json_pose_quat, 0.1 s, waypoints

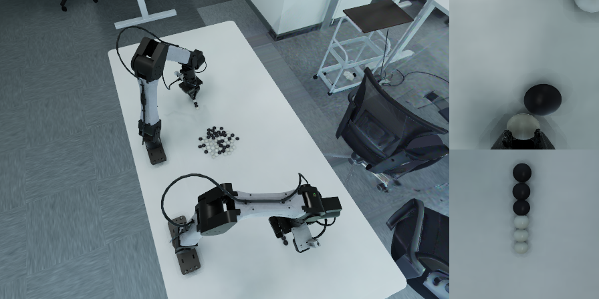R 359 -322 123, -1 0 -100, -100 0 1, 93. L 254 444 14, -1 -1 -100, 95 31 -1, 15. Camera 88 -423 994, 18 46 -87, 93 -37 0
{"right": {"position": [0.359, -0.322, 0.123], "rotation": [0.004, 0.706, -0.709, -0.005], "gripper": 0.093}, "left": {"position": [0.254, 0.444, 0.014], "rotation": [0.002, -0.588, -0.809, 0.007], "gripper": 0.015}}

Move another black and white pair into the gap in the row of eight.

{"right": {"position": [0.359, -0.322, 0.124], "rotation": [0.003, 0.705, -0.709, -0.005], "gripper": 0.094}, "left": {"position": [0.269, 0.447, 0.057], "rotation": [-0.015, -0.587, -0.807, -0.059], "gripper": 0.012}}
